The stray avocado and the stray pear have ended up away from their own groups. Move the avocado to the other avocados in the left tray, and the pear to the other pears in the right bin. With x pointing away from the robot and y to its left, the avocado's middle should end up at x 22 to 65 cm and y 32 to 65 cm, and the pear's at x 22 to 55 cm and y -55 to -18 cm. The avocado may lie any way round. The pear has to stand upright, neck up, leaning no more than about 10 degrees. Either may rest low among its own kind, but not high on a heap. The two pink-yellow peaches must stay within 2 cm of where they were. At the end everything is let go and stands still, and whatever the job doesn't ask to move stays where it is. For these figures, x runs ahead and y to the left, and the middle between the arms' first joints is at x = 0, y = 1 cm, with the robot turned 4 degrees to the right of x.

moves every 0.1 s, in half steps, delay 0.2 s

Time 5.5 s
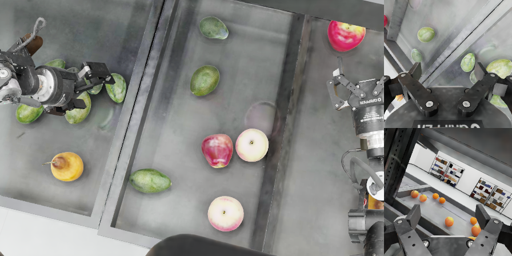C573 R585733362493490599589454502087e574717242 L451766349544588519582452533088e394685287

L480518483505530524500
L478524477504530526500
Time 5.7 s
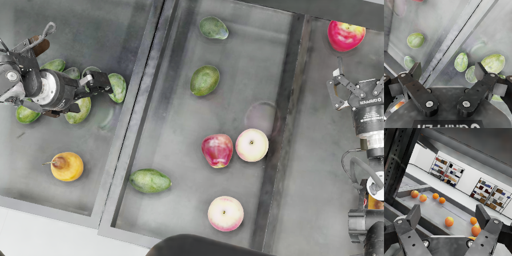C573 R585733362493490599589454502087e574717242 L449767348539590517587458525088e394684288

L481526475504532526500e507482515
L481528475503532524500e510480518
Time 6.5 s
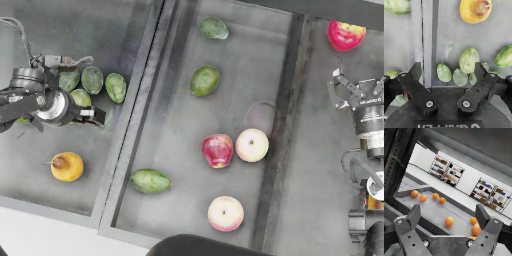C573 R585733362493490599589454502087e574717242 L437780336506599509598496479088e398681293

L475536468496530522500
L481534472496524520500
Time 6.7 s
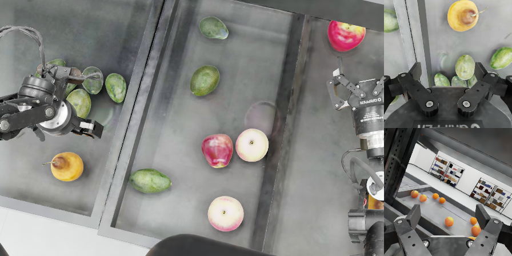C573 R585733362493490599589454502087e574717242 L434784333500600508595502470088e399681294

L482532470495520515500
L485530473495514512500
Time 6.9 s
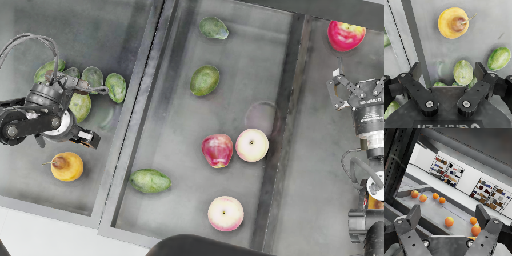C573 R585733362493490599589454502087e574717242 L432787331494600507592509462088e401682295

L489526478497510508500e517498514
L490522482497508505500e517492514
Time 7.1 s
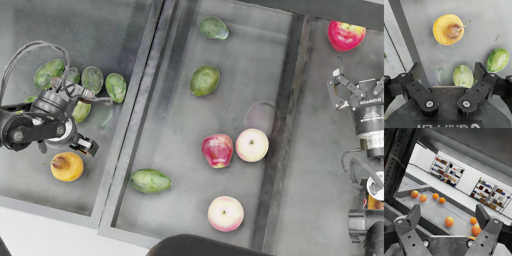C573 R585733362493490599589454502087e574717242 L431789328490599506589512457088e402683296

L493512492498508504500
L498510494498506504500
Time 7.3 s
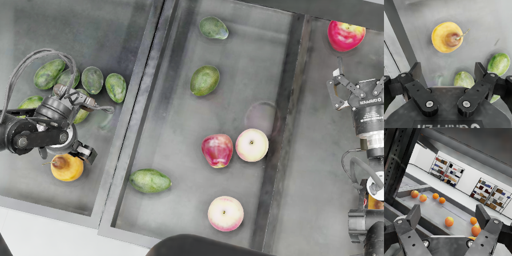C573 R585733362493490599589454502087e574717242 L429792326487599505588513454088e403683297

L498512491498506504500
L495512491498506504500
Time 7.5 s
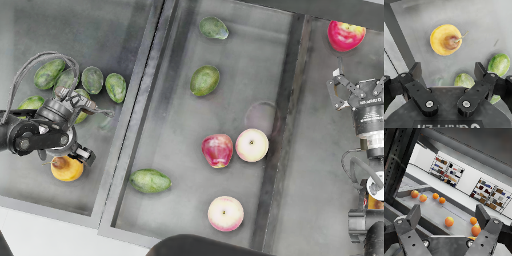C573 R585733362493490599589454502087e574717242 L429793326486599505587514452088e404683297

L492512488498504504500e514496509
L494510490497504503500e515494511
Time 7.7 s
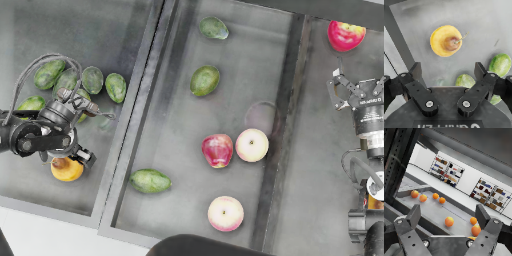C573 R585733362493490599589454502087e574717242 L428794325485599505585516451088e405683298

hold
L503500503
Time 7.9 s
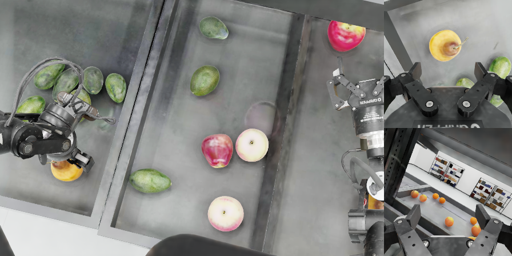C573 R585733362493490599589454502087e574717242 L427795323484599504585516449088e406683298

hold
hold
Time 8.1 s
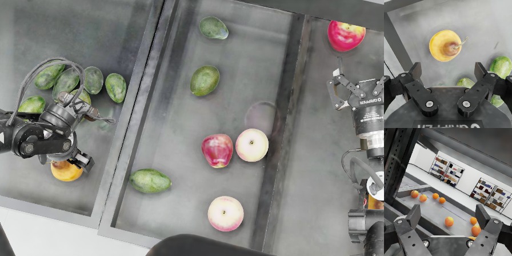C573 R585733362493490599589454502087e574717242 L427795324484599504585516449088e406682299

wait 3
L497520500496512501500
L494540500489522502500
L493548495484528500500
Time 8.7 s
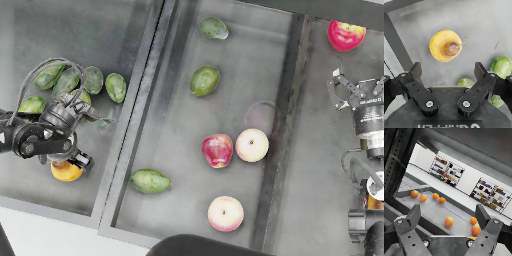C573 R585733362493490599589454502087e574717242 L427796324484599504583516446088e408683299

L493546498484530500500
L492548497484530500500
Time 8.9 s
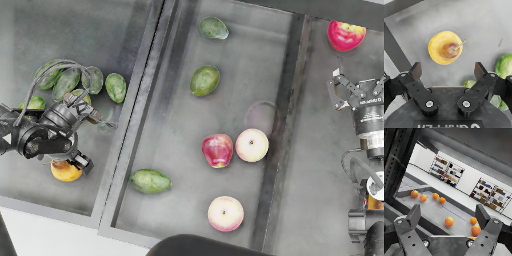C573 R585733362493490599589454502087e574717242 L427801324484599500576512437088e411686300

L493552495483532499500
L493554495489520499500
